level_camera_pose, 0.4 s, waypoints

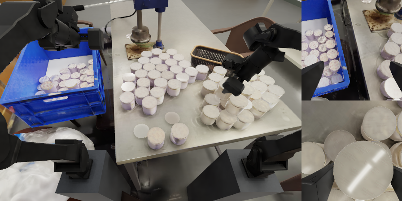R 310 425 418, -20 96 17, 65 0 76, 63. L -247 282 492, -1 67 75, 100 1 1, 86. Camera 552, -1 77 63, 100 1 0
R578606354480596517565500576063 L438571373499567575600501501086

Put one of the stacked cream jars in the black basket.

R578591355480596518565500576057 L438571373499566575600501501086
